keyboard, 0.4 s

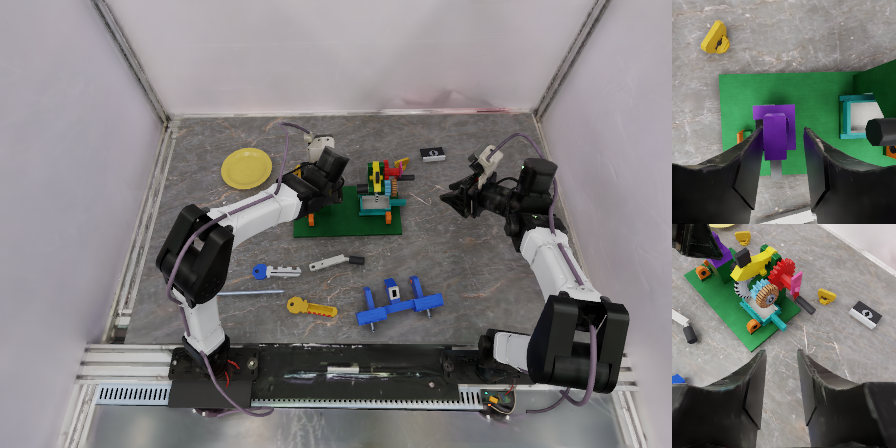R 230 774 503, -72 30 63, 66 0 75, 32. L -55 859 567, 4 68 73, 100 -5 -1, 38. Camera 962, -3 88 48, 100 3 0

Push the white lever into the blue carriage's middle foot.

R> x1 L> f1
